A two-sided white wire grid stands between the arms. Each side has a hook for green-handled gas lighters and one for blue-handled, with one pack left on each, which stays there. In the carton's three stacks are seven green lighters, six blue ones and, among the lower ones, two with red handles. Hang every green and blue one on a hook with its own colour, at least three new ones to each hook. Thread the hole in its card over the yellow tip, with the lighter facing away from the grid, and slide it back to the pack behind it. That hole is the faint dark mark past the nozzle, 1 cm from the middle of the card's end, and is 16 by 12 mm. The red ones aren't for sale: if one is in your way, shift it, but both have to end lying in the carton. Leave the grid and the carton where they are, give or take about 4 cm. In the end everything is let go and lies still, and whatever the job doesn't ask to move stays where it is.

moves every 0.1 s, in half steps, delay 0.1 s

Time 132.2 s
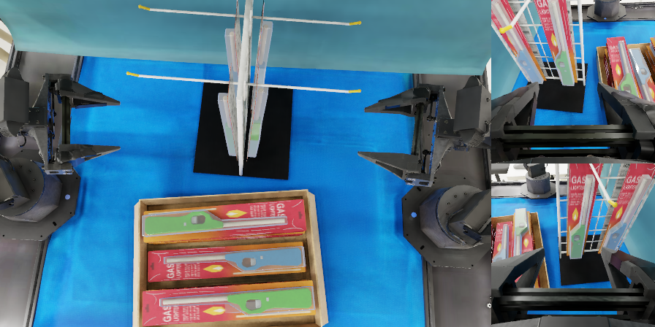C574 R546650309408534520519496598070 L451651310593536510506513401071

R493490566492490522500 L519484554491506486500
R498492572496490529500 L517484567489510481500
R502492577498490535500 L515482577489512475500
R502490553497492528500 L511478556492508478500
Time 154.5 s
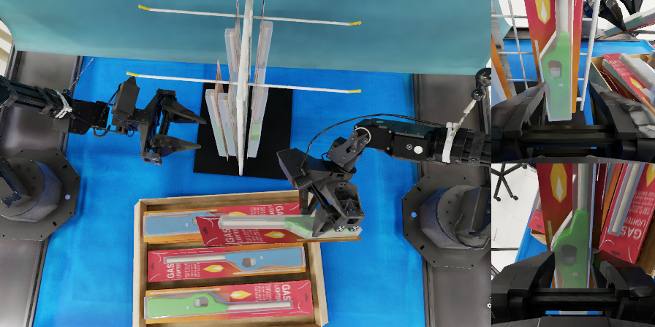C574 R530690273466571439468552579036 L480690319598509481481495402050

R550514541482514525490 L490506469498518523500
R555514540483516530490 L493502467498518525500
R545512535485516523490 L498498476501514520500
R545510532488518526490 L499496467501518523500
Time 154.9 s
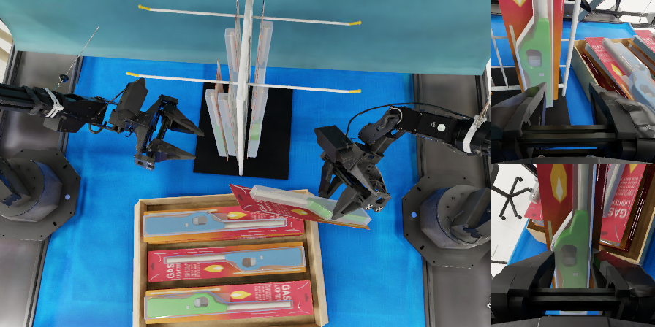C574 R539692282450560437464551578036 L478693314593523471473488405050

R553512532487518532490 L501496460500520528500
R554512533488524536490 L503494453503522531500
R551510533488530536490 L501494452505522535500
R545510525490532535490 L503490451507518536500
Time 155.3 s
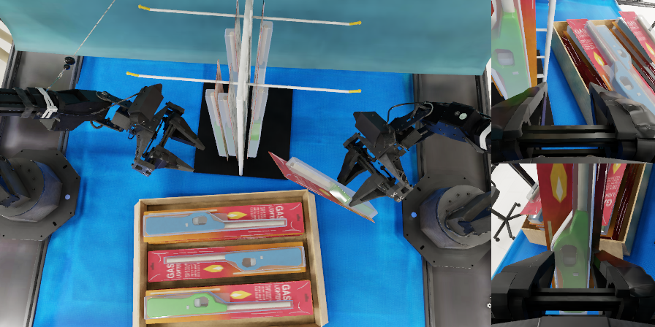C574 R548694288433546442462546580036 L478694306583539459465479409050

R539510525491532533490 L504490452510516536500
R532508523492534530490 L507488452511516535500
R528504524493536529490 L508486454511514532500
R521500525496536529490 L512480458513510531500
